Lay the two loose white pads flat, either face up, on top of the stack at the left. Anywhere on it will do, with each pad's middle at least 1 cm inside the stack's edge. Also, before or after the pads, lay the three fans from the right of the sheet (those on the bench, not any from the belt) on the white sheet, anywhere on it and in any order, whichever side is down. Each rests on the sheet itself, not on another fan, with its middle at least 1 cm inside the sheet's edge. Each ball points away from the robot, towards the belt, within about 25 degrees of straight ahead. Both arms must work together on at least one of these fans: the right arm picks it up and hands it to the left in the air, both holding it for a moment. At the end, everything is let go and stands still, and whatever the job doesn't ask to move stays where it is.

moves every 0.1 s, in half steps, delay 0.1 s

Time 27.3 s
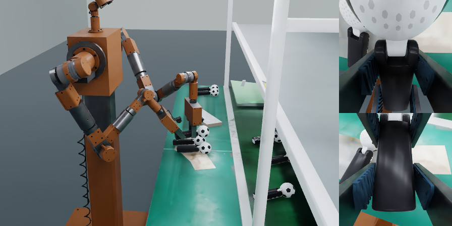C520 R513693696563577514522500402044e423684641 L524693699500600500521500402038e477659747

R500500500500500500520
R500500500500500500508
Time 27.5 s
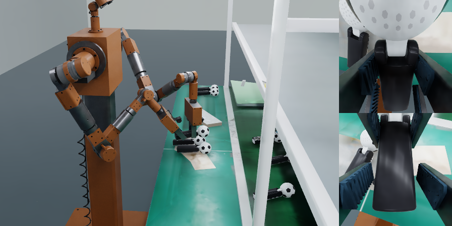C520 R513693696563576514522500402064e423684641 L524693699500600500521500402038e477659747

hold
hold
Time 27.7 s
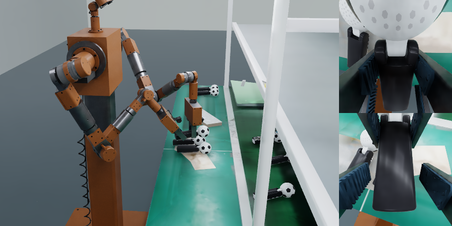C520 R513693696563576514522500402064e423684641 L524693699500600500521500402038e477659747

hold
R488486497
R475470494
R462456478
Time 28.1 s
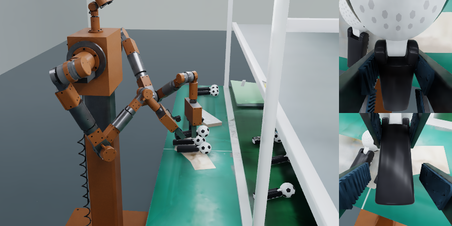C520 R511689696563576514522500402064e423684642 L524693699500600500521500402038e477659747

R452450459 Le515498515
R457470428 L500504524500506500490e518508536
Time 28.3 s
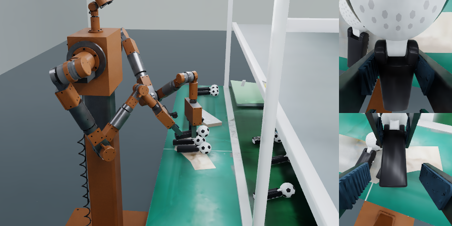C520 R505684692563576515522500402064e422684641 L523694699499600499521500402038e478659748

R466490401 L503506550502512500490
R473504394 L500514584500522500490
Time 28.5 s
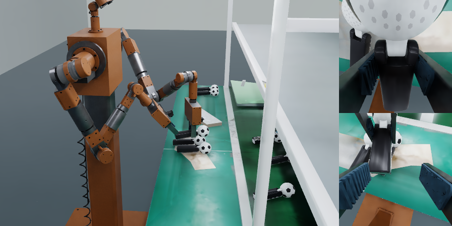C520 R502682685563576515522501403064e420685637 L524694702500600500518500402038e479660752

R476506400e464516439 L501518610500530500490
R483506425e470510457 L503526628502532502490
